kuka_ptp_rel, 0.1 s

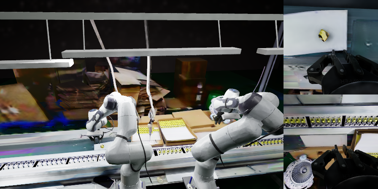R joints 29 -37 -71 -144 -37 136 -16, 380 -529 364, 26 0 -97, 0 100 0, 24. L joints 0 47 27 -104 -33 143 44, 562 515 110, -2 -1 -100, -3 100 -1, 34. Camera -672 244 1124, 91 -11 -40, -12 -99 0

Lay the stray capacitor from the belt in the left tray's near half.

R: GRIP(24.2)
L: PTP_REL {A1 0.06, A2 0.11, A3 -0.06, A4 0.09, A5 -0.01, A6 0.03, A7 0.00}
L: GRIP(33.9)
